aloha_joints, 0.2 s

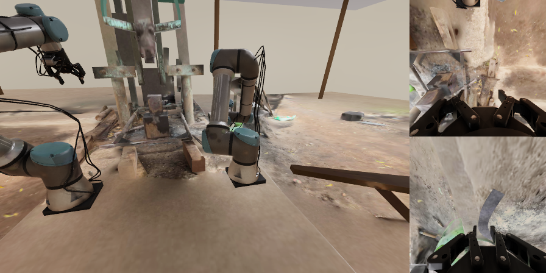R joints 66 -59 120 -182 -81 -15, 643 -477 24, 52 -5 -85, 11 99 1, 40. L joints 72 -126 110 -101 -81 -17, 374 437 443, 47 1 -88, -1 100 0, 88. Camera -621 -60 501, 91 -18 -38, -20 -98 -1
[1.251, -2.191, 1.915, -1.760, -1.418, -0.289, 1.00, 1.148, -1.025, 2.098, -3.177, -1.408, -0.266, 0.45]

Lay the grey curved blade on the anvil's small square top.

[1.251, -2.191, 1.915, -1.760, -1.418, -0.289, 1.00, 1.147, -1.010, 2.100, -3.192, -1.408, -0.266, 0.45]
